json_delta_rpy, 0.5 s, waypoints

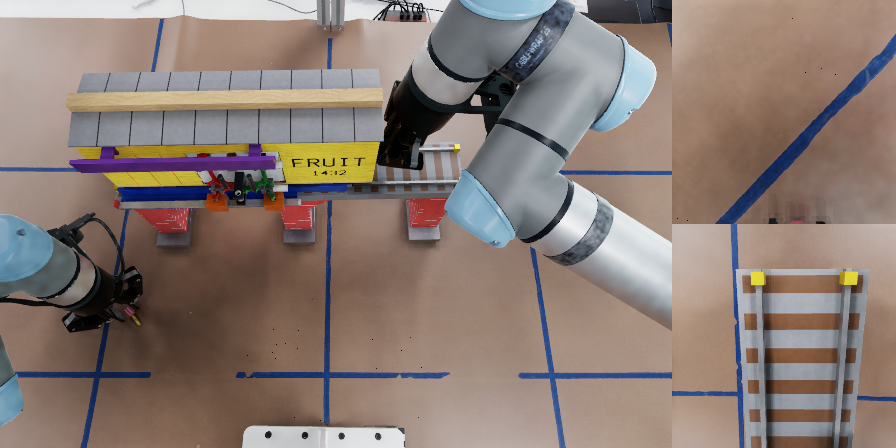R 508 -98 239, -1 26 -97, -100 -2 0, 21. L 316 354 19, -7 -3 -100, 66 -75 -3, 28. Camera 188 -17 806, 35 -1 -94, -1 -100 1

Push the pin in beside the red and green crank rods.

{"right": {"position": {"x": -0.1, "y": 0.2, "z": 0.1}, "rotation": {"roll": 0.0, "pitch": 0.1, "yaw": 0.0}, "grip": 0.00}, "left": {"position": {"x": -0.4, "y": -0.4, "z": -0.2}, "rotation": {"roll": -0.1, "pitch": 0.5, "yaw": 0.0}, "grip": 0.00}}
